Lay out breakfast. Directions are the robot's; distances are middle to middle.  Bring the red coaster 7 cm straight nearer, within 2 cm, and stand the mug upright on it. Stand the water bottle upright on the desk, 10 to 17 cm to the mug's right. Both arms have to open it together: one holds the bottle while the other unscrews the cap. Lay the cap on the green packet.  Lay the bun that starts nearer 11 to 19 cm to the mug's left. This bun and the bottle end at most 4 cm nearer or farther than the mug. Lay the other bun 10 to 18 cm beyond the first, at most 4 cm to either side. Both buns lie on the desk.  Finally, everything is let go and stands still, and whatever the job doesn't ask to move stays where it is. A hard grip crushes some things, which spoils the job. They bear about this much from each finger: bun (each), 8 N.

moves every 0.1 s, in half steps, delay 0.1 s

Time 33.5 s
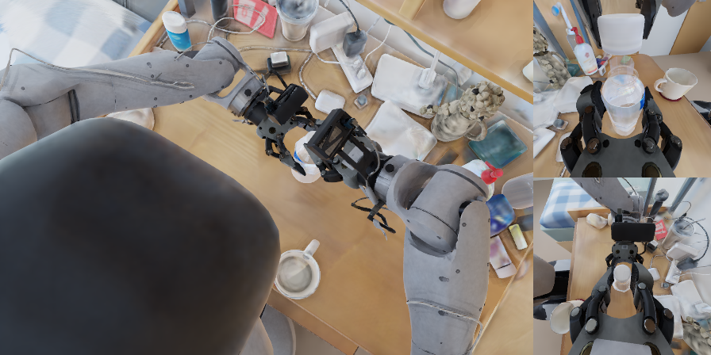C581 R508709299432552552561500579029e552698191 L517730293577507437437501423063e404689306

R505502497
hold
hold
hold
hold
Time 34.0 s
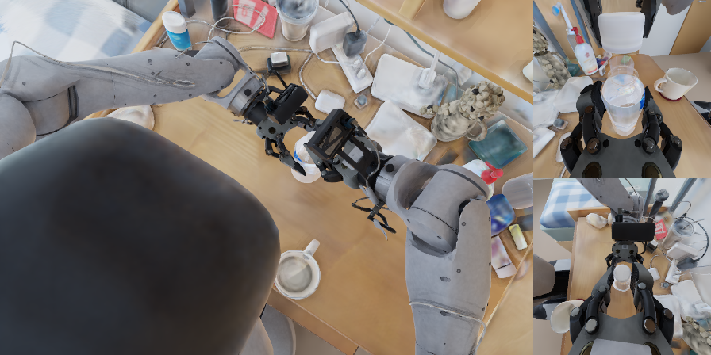C581 R508709299432552552561499580029e554697191 L517730293577508437437501423063e404687307

hold
hold
hold
R528498489500514500490
R557496480500528500490
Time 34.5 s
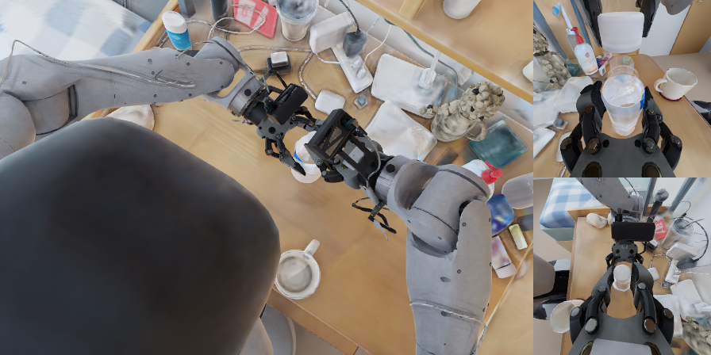C581 R509708299433552553562499578029e554697189 L517730293577508437437501423063e405686308

R550500479500524500490
R545508473500524500490 Le503482514
R552514465498530501490 Le503478519
R542516468497522499490
R538522466497522499490
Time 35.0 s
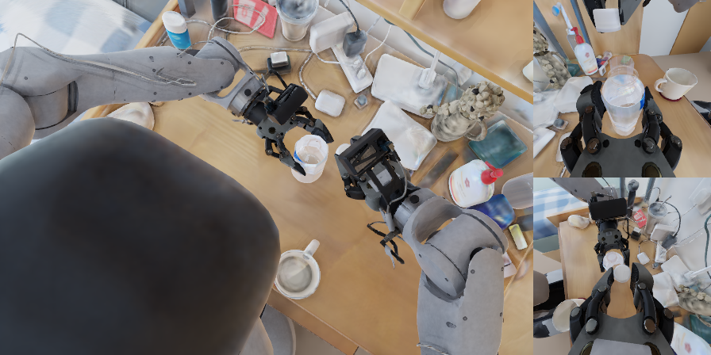C581 R523709293449552569580499560029e552695173 L517730293577508437436501423063e405684310

R545526462500530500490
R534526463498524501490
R531528460498522501490 Le507478517
R543528458498530501490 Le507476517
R533528464496524502490
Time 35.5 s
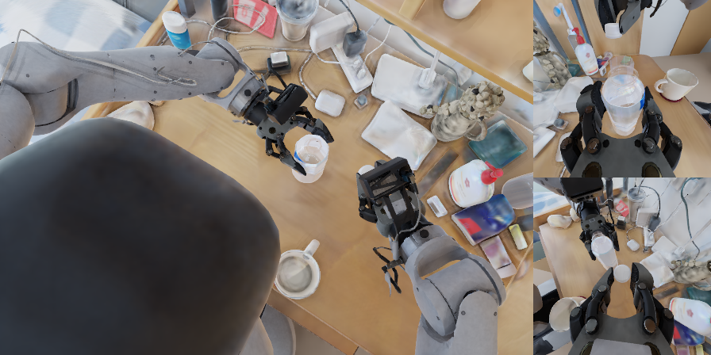C581 R533714286465551579591499541029e548693159 L517730293577507437437501423063e406683311

R530528463498524501490
R542530459500530500490
R529526466498522501490
R531526465499524503490 L501486502e498476517
R542526459501530502490 L501470502e491470521
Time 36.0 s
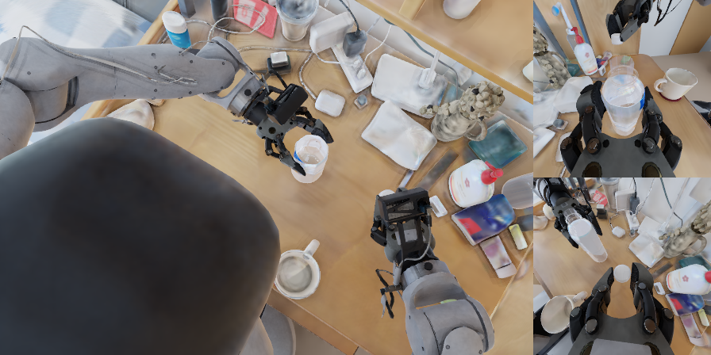C581 R543720277484552584598498520029e539691146 L517730293577508437437500423063e406681312

R531528465497524504490 L502470499
R529526466499522503490 L520472478
R539524463500528500490 L537472455
R533526464499526503490 L539466451
R528522469499522503490 L542476448
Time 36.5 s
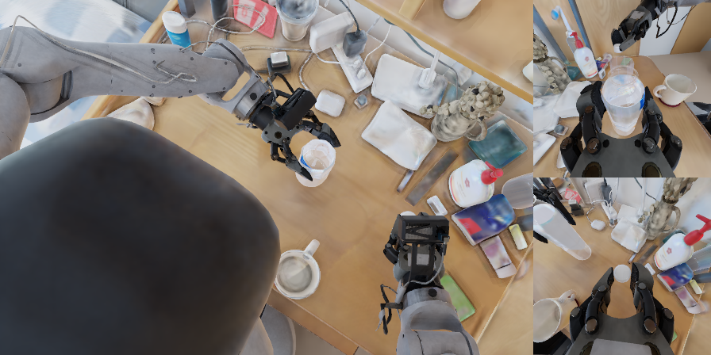C581 R553726269503552586600498497029e527690139 L520725289577509437437500422063e406679314

R533522468499524503490 L547488445
R535524467501526502490 L550490434
R520518478500516500490 L534488454
R521520475498518501490 L535490456
R531520469501522502490 L544492451
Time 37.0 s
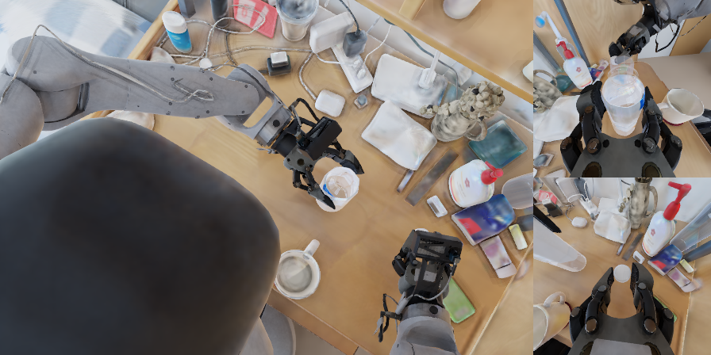C581 R561731262519552583598499479029e518690136 L529724277577509437437501423063e411681312

R534524466501524502490 L550490434
R523520476498518501490 L535490456
R521518475499518503490 L533490457
R527522470501522502490 L542494452
R530528463501526502490 L549490435
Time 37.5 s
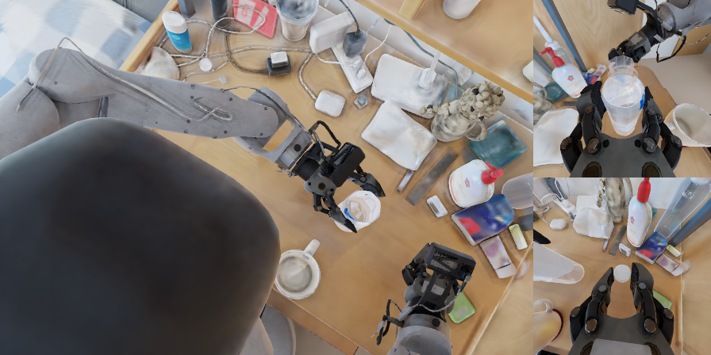C581 R568735256533551579592499462029e511691135 L539724266577509437437501422063e418684308

R518520474499516503490 L534492454
R519522472499512503490 L523494451
R530528463500514500490 L521496438
R534536454498518501490 L521492418
R520524471498512501490 L514492442e512520475
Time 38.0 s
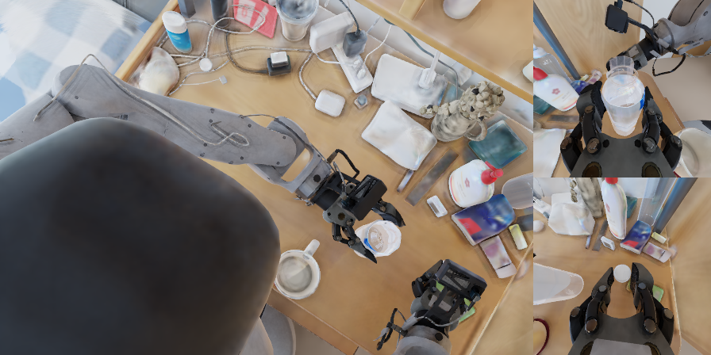C581 R576741246546551572585499447029e505690135 L547724251578509438437501422063e425688302

R521526468 L497492445e496522480
R529536457 L490492439
R536548444 L482490421
R524532464 L487494448
R515530478 L484498445
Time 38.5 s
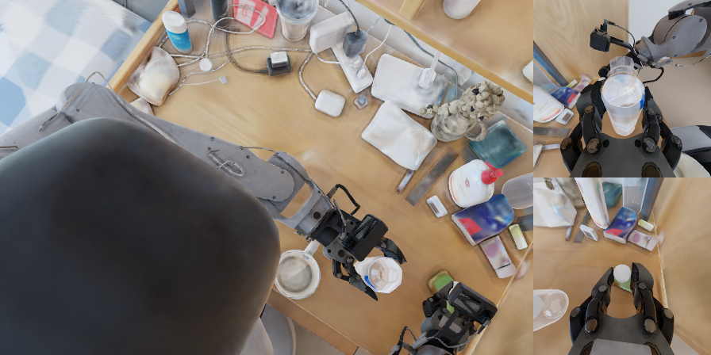C581 R583749237547552571584499445029e504690134 L544724237577508437437501423063e424693297

R510534485 L481504440
R511542483 L473506426
R502536492 L484514450e490522473
R500530500 L492522468e497520474
R497516504501500502521 L500522488
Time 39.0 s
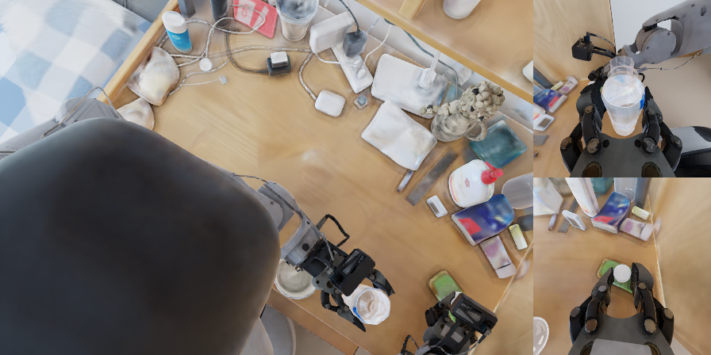C581 R585756234548552571583499445029e505690135 L540728226577509437436501423063e422696294

R497506504501500502521 L502514495
R497500504501500502516 L502504495498500501536
R496502502 L499502494498500501536
R496498502 L499500494500500500528
R496494502 L500498496500500500509
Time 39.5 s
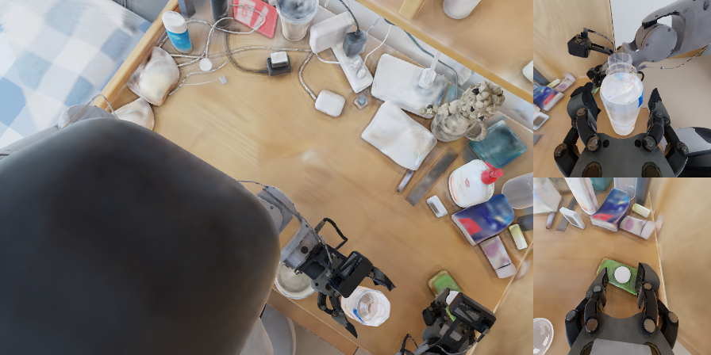C581 R585757234547552571583499445048e506691135 L541730226577508437437500422093e422698291

R498466501 L500496496
R500442500 L501496497
R510430515
R515436528
R518440533
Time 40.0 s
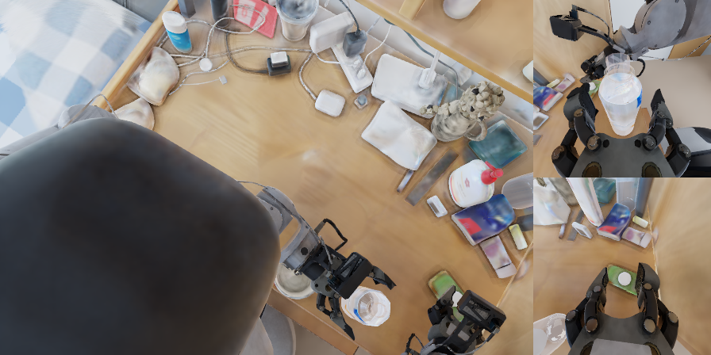C581 R585747236547553571583500445048e505689134 L540730225577509437437500422097e422698292

R511462521
R513472520
R514478522
R515474528
R512480523
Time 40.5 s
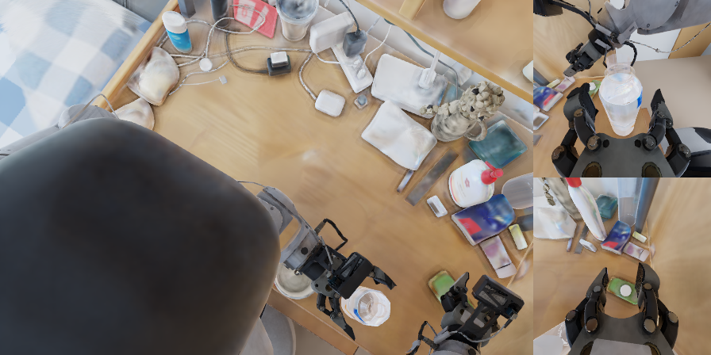C581 R588739242547552571583500445048e509691135 L541730225577508437437500422097e422697292

R508486519
R505488513
R504490511
R504492511
R504492511
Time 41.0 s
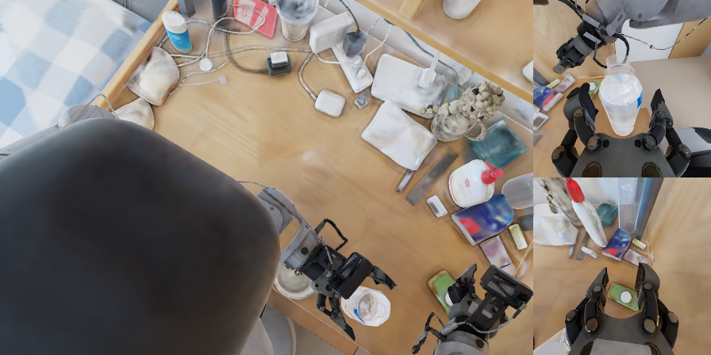C581 R590735246547552571583500445048e512693137 L541730225577508437437500422097e422697292

R503492510
R503492510
R501496506
R499498503
hold
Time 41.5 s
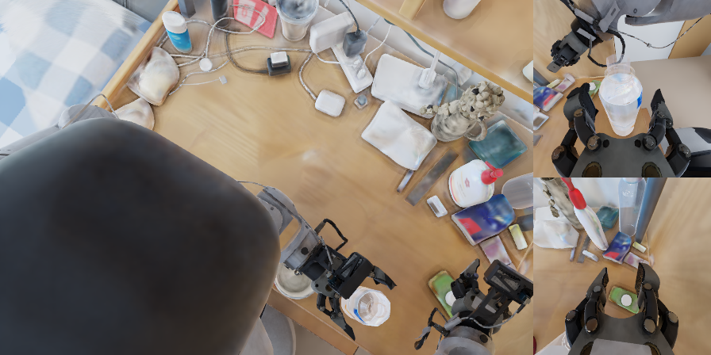C581 R591734248547552571583500445048e514694138 L541730225577508437437500422097e421697292

hold
L479496516
L459492534
L445496550
L445494553
L446492552
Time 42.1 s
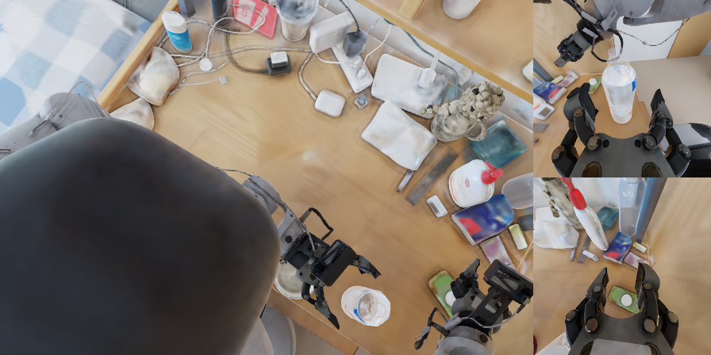C581 R591734248547552571583500445048e514694138 L532729231577508437437500423097e414696296

L447494554501490506500
L448496556501484515500e415490512
L447496549502482517500e416490505
L448496551502480517500
L446500552502482517500
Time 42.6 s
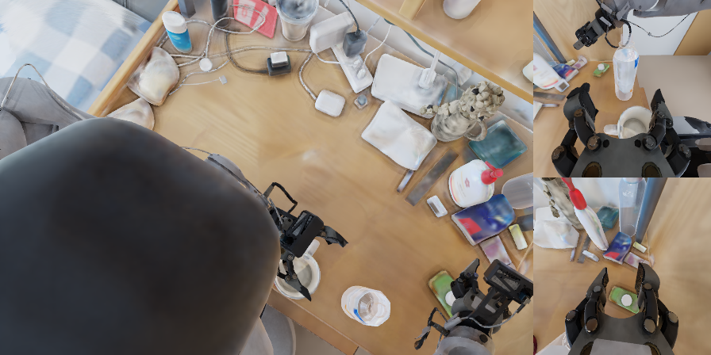C581 R591734248547552571583500445048e514694138 L518728245583518447447495415097e394691302

L448500551502482517500
L448500551502482517500
L446500552502482517500
L449502553503482519500e435474494
L448502551503482519500e435472490
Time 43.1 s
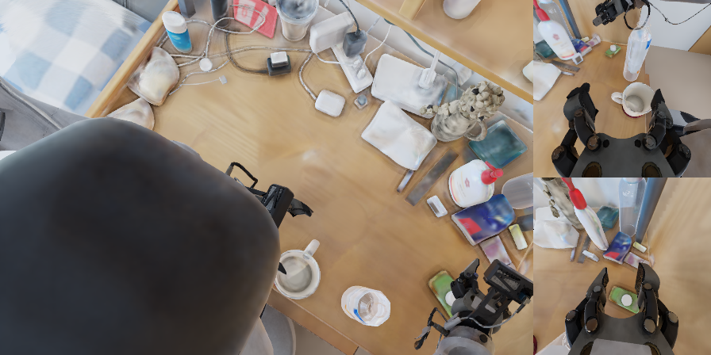C581 R591734248547552571583500445048e514694138 L507728256586531460461490408097e380685304

L446500552502480517500
L446502552502482517500
L446502552502482517500
L446502555505480518500
L447502549505482518500
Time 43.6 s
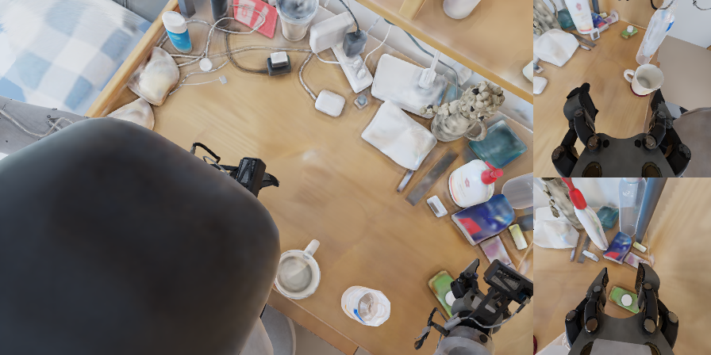C581 R591734248547552571583500445048e514694138 L494728269586545476479488403097e366676303

L446500548502482517500
L445502553503482519500
L445504550503482519500
L446504548504482516500e465460485
L442506548503482519500e464460483
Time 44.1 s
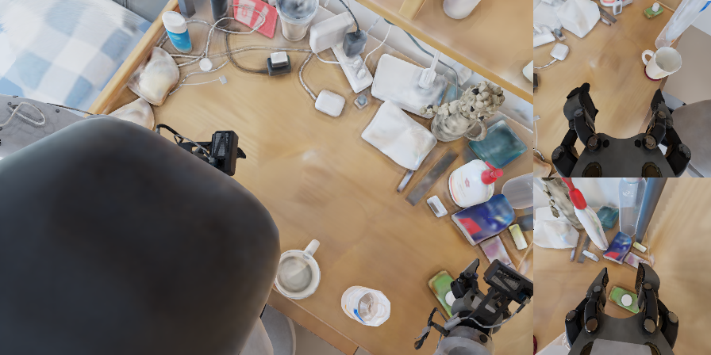C581 R591734248547552571583500445048e514694138 L481729282581558491497488401097e357664302

L443508545503482519500
L443508542505482518500
L438512541503482519500
L439514538502482517500
L439516538503482519500
